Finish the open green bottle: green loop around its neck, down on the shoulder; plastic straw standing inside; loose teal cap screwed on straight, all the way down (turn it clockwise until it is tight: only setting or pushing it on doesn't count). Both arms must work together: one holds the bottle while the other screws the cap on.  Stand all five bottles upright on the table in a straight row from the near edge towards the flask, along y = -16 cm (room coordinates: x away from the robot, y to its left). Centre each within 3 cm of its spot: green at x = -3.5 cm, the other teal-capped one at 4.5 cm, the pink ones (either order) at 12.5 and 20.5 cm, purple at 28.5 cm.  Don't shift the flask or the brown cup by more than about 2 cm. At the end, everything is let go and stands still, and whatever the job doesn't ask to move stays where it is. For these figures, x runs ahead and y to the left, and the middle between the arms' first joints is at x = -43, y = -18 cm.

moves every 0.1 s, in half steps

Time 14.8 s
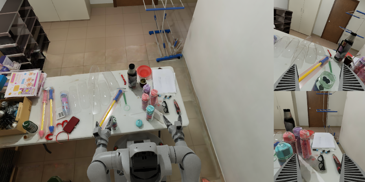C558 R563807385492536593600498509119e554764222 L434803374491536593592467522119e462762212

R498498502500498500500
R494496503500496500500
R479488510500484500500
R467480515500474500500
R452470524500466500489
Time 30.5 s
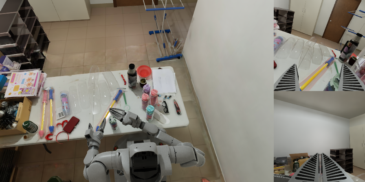C558 R445778381409482538539498592007e588801294 L419804371491537592592467522119e453764213

R498564500496500496500 L462504517498508498500e415522509
R498556500496500496500 L489512539492514501500
R498556500498500496500 L507518561488516503500
R498560500498500496500e485506483 L518512576488520503500
R498542500e485506485 L511506557492514501500
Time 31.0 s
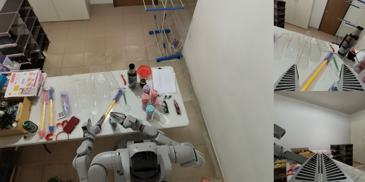C558 R444793380408487538538498592007e587801291 L417808382502545589594469514119e430778226

R500536504496502498500 L514506555492514503494
R502542506 L519516562486516505494e404538598
R500550504498500496500 L518518570483518507500e392530618
R498536500 L508510549489512507500
R498524500 L512510547489510507500
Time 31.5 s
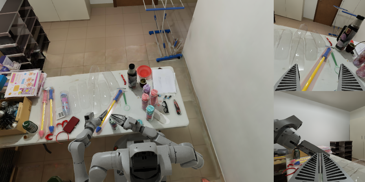C558 R444803381408490539539498592007e585802290 L422813394510556582596473506113e411787249

R496526502 L528520554483514507500e427498610
R496532502498500498500 L527518564481516506500e410476621
R498522504 L517522562481514510496
R498514504 L521522560481514512500
R496512504e484504495 L521518556481514510500e425428610
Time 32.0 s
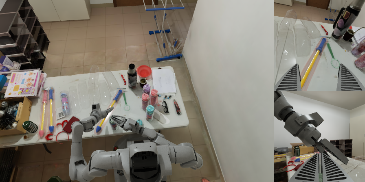C558 R443809381408491538539499592007e583802289 L433822407519571568597477497109e395782279

R496508504e486504495 L520518554481512510500e427408608
R500506506 L516520553481508512500
R502504504 L518514552483508513500
L522510554483508511495e484426617
R500500502 L530514555483508511495e498428620
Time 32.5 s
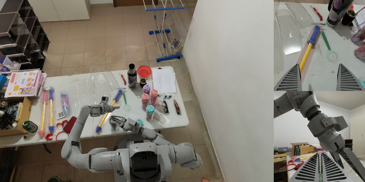C558 R443811381408491538539499592007e582803289 L444833415519586548598484489105e386765308

R500502502 L517506560485506513500
R500500502500500500514 L530506555485508511500
R500500502500500500510 L544514548485510509500
R502500502500500500505 L544514550485508509500
R502498504 L529500539492504505500e530452571
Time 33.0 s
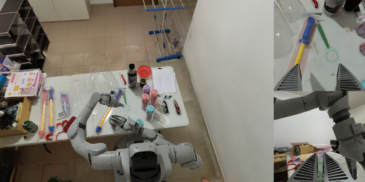C558 R443811381408491538538499592015e582803289 L453842423513594531598491484103e395754334

R502496504 L531502533492504505500e537460563
R502494502 L540524529487506507500
R502494502 L558532529485508507500
R504496504 L544520522490506505500
R508488505 L543524518492508505500e562462553
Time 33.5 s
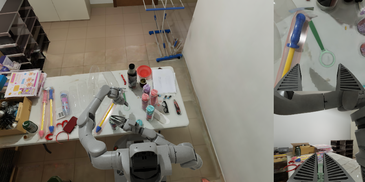C558 R443809380408490538538498593015e583802289 L462851427509598519598495479103e410748350

R512476505 L543542516491508509500e578458557
R512476505 L540526527495504508500
R524484520499498486508 L538520521498504506500
R537488535498492474508 L533530509498504506500
R543490540501488466514 L524520504e543480518
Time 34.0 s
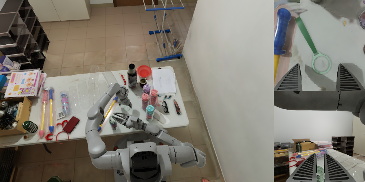C558 R449805384406502534534495594024e591799294 L470861429502599514597501475103e426743359

R543496538503486464510 L514508503e523474512
R543500534503486462514 L505490514
R544502532503486462511 L501490510
R544504526503486464515 L502496504
R544506526503486464510 Le508486505
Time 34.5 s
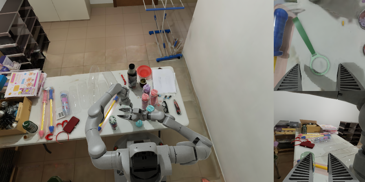C558 R459807389408532521517487598045e600791314 L471861429502599514597501475103e428740361

R542508522503486464514 Le510482505
R542508522503488464511e497464580 L501492510
R539514513503486464515e492464578 L503492506
R537516509503486464511 L504496502
R537516511505486464514 L500498502
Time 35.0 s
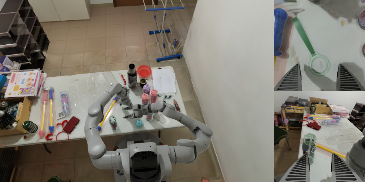C558 R470813389421560509499484599066e600781332 L471861430503599514597501475103e429737361

R537516511507486464510
R537516511505488464514 Le510484505
R537516513505488464511 Le510482505
R535516513507488464515 L503488512
R533518513507488466511 L503492506
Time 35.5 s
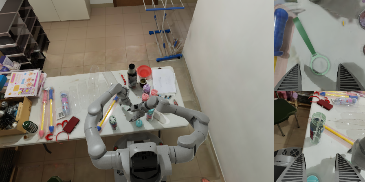C558 R479822388444583501480485597087e595770349 L470861430502599514597501475103e429735362

R531518511505488466510
R531520511505488464506
R529518512507488466500
R527518512507486466500 Le510490503
R525518512507488468500 Le510488505
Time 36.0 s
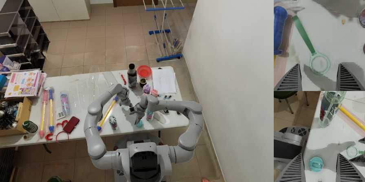C558 R488832386472596497464493593094e586758361 L470861429502599514597501475103e430734362

R519512516506490472500 L501494508
R513508513504494478500e461438537 L504496504
R509506515503494482500e465440531
R508498523507496487500
R505500514505496490500
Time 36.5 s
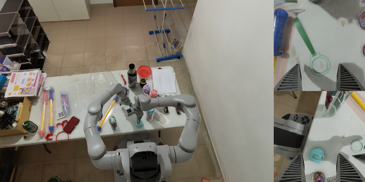C558 R492836388490599498457498590094e577747369 L471860430503599514597501475103e430733362

R507504507501496490500
R505502508503498492500e481464514
R502502506503498492500e479460514 Le510492503
R501496514505496492500 Le510490503
R501500512503496492500 L503494506
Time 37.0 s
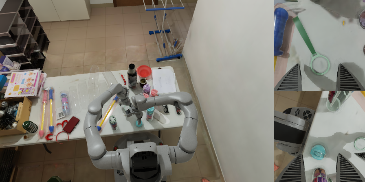C558 R494838388498600498455501589094e572741371 L470861430502599514597501476103e431732362

R502500506 L504496504
R500498506 L502500500
R502498504502452498500e511444507
R502498504502406498500e521418508
R493482511502384502500
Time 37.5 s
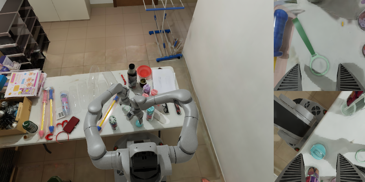C558 R495840388501600498425502566094e572733372 L471860430503599514597501475103e431732363

R495484510502380502500
R502490504502374500500e504452502
R506494500500368500500e490460503
R504492502500362500500e475470506
R506494498500358498500 Le508492503
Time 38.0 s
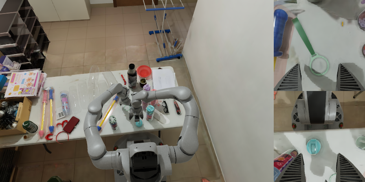C558 R492839389500600501402500482094e572726373 L471861429502599514597501475103e431732363

R510496495500352496500e453502506 Le508492503
R515498491498350496500e447520506 L505494506
R515498487497350494500e446540504 L506496502
R526504482497352490500e452560500 L506498500
R532506481497354490500e472534500 L506498500
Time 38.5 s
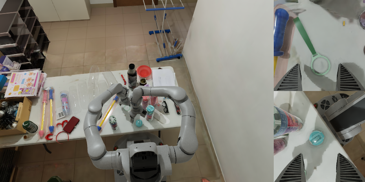C558 R490838390496600503459501409094e564728373 L470861430502599514597501475103e431731363

R535504487499346488500e492460501 L504498500
R535496493501330488500e504412500 L504498500
R538486497503310486500e512382497 L504498500
R539478491505290484500e517370493 L504498500
R550474478506272478500e517372489 L504498500
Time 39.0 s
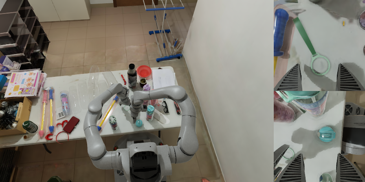C558 R485841393489599505524508403094e564721373 L470861430502599514597501475103e431731363

R563476465506260474500e513382487
R578482458508258471500e505398484
R586488459507310468500e503428488
R589492461504366470500e501452492
R572496474500426478500e500472494
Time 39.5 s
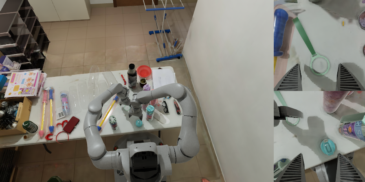C558 R493839389497600502597504478094e565708372 L471860430503599514597501475103e431731363

R521494488497480494500
R500496498
R502498498
R504498498
R504498496
R502498496
R502498496
R502498496
R502498498
R502498498
R502498496
R502498496
R502498496
R502498496
R502498496
R502498496
hold
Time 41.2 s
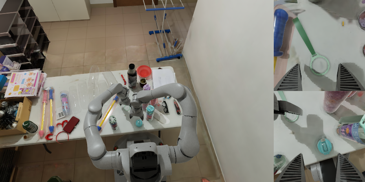C558 R494839388498600500599502483094e565707372 L471860430503599514597501475103e432731363

hold
hold
L502508500
L504516498500502500500
L502520498
L498522496
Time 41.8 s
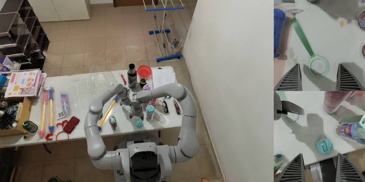C558 R495838388498600500599502483094e565706372 L472862430503599515597500475103e433731363

L496516498
L496516498
L496516498
L496514496
L496512498498500502495
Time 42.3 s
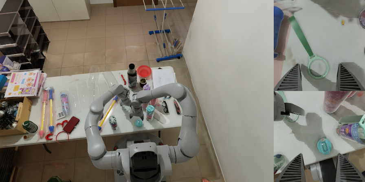C558 R495838388498600500599502483094e565706372 L472864430503599515597500475102e434733363

L496514498498500502495
L497512494500502502491
L495512494500502502494
L492510497500500502493
L492508497500500502495
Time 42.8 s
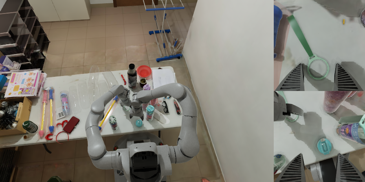C558 R495838388498600500599502483094e565706372 L472866430503599514597501475088e435733363

L494508498500500502492
L494508498500500502495
L494508498500500502493
L494506498500500502495
L492506497500500502493
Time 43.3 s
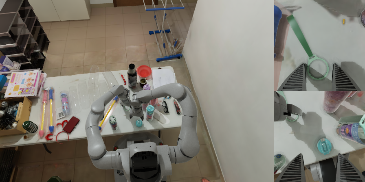C558 R495838388498600500599502483094e565706372 L472866430503599515597501475074e435734363

L494506498498500502495
L494506498
L496506496
L494506496
L495506494
L495506494
L494506496
L494506496
L494506496
L494506496500502500495
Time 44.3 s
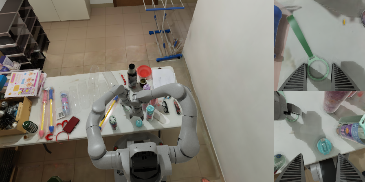C558 R495838388498600500599502483094e565706372 L472866431503599514597501475069e436734363

L494506496500502500495
L495506494500500500489
L498506494500500500489
L500506494498500500489
L498506494498500500495
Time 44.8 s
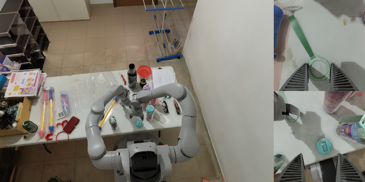C558 R495838388498600500599502483094e565706372 L471866431503599515597501475063e435733363

L500506494498500500495
L500506494498500500495
L500506494498500500505
L500506494
L501506492
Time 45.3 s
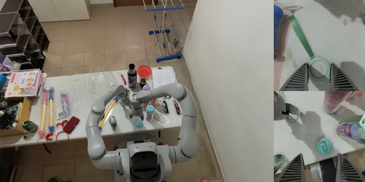C558 R495838388498600500599502483094e565706372 L471866431503599514597501475063e436733363

L501506492
L500506494
L498506494
L498506494
L498504494500500500507
L500504494
L498492494
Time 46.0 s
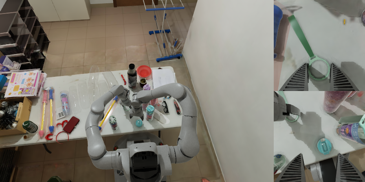C558 R495838388498600500599502483094e565706372 L472866430503599515597501475063e434733363

L496478496
L492438481496504502500
L489406465494508502500
L481392460496508504500
L473394458496506506500
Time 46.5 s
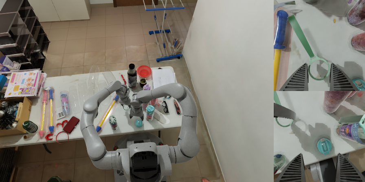C558 R495838388498600500599502483094e565706372 L471847422503599510596500471063e424723361

L470396455498502506500
L466396455499500508500
L460400455501498508500e456412468
L458400454501498508500e459404461
L453396456505496506500
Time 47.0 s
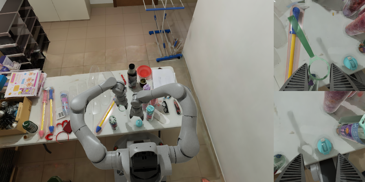C558 R495838388498600500599502483094e565706372 L464823407497600507596505471063e413705353

L450406448506494504500
L454430448506494502500
L459446459508496501500e459440438
L462458455506496500500
L478468476
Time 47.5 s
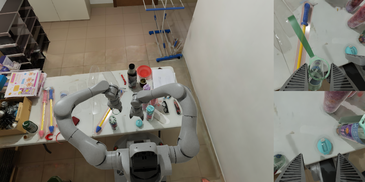C558 R495838388498600500599502483094e565706372 L454809394495599511597507475063e402689339

L478488474502498496500
L473502464502500494500e470482455
L473504468e474478454
L483488485506500497500
L487496487
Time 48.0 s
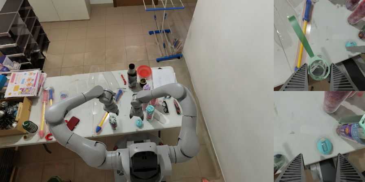C558 R495838388498600500599502483094e565706372 L449809386499599512597504475063e395687330

L489504487502500496500e492486477
L489506489e498478480
L492496497
L494500498504502498500
L493506493
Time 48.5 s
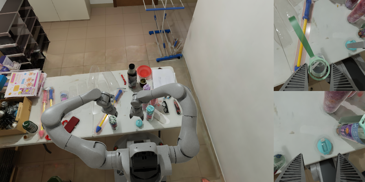C558 R495838388498600500599502483094e565706372 L447810383501599514597503475063e393685325

L493506489500500496500e505478486
L495504494e517466491
L495490510
L496498504
L496502500
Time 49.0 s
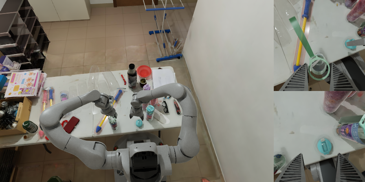C558 R495838388498600500599502483094e565706372 L446811382503599513597501475063e394682323

hold
hold
L496502502
L496502502
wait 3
L500504500
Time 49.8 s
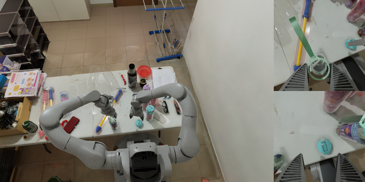C558 R495838388498600500599502483094e565706372 L446811382502599514597501475063e394682323

L500506498
L500508498
L500510498e510488503
L500510498e512484503
L502502504
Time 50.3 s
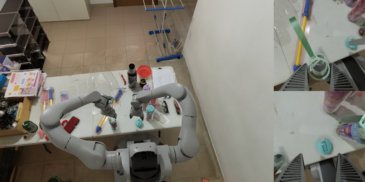C558 R495838388498600500599502483094e565706372 L445813381503599513597501475063e395681324

L502506502
L502508500
L502506498
L502504496
L500504498
L500502498
Le506492500
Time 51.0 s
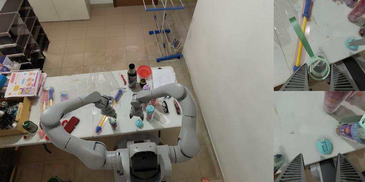C558 R495838388498600500599502483094e565706372 L445814382502599514597501475063e395681324

hold
L502498504
hold
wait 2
L502500502
L500502502
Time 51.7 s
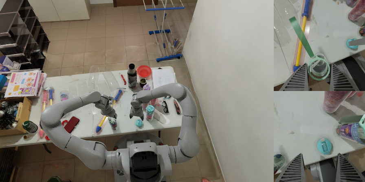C558 R495838388498600500599502483094e565706372 L446814382502599514597501475063e396680325

L500504500
L500504500
L502506500
L502506498
L500506498
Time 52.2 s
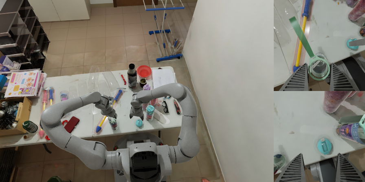C558 R495838388498600500599502483094e565706372 L446815382502599514597501475063e396680325

L500506500
L502508498e508494503
L500500500
L500500500
hold
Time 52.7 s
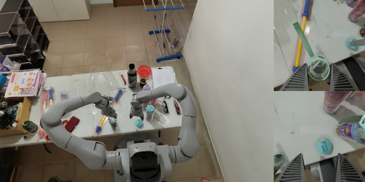C558 R495838388498600500599502483094e565706372 L446815382502599514597501475063e397679325

L500502496
hold
L500498498
L500494498
L498492498
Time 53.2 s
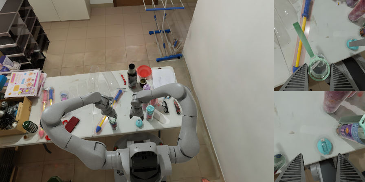C558 R495838388498600500599502483094e565706372 L446815382502599514597501475063e397679325

L498490494
L500494494
L500498496
L498500494
L498500494
L498500496
L498500496
L500500496
L500500496
L498500496
L498500496
L498500496
L500500496
L500500496
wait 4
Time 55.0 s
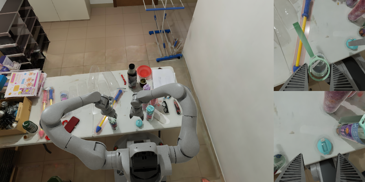C558 R495838388498600500599502483094e565706372 L446814382502599514597501475063e397679325

hold
L500502500
L500504500
L500504500
L500504500
L500506502
L500506502
L500506504
